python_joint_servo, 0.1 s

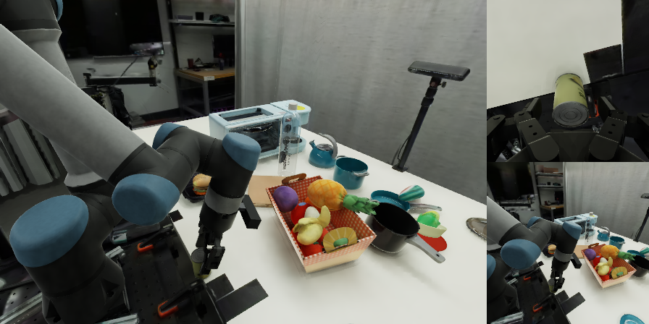R joints -221 -99 142 -115 -98 -23, 245 -81 54, -33 9 -94, -27 -96 0, 70. Camera 127 -455 518, 46 74 -49, 85 -53 0
arm.servo_j([-3.850, -1.725, 2.479, -2.007, -1.715, -0.407])
arm.gripper.move(0.070)

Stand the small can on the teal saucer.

arm.servo_j([-3.854, -1.724, 2.484, -2.013, -1.716, -0.411])
arm.gripper.move(0.030)
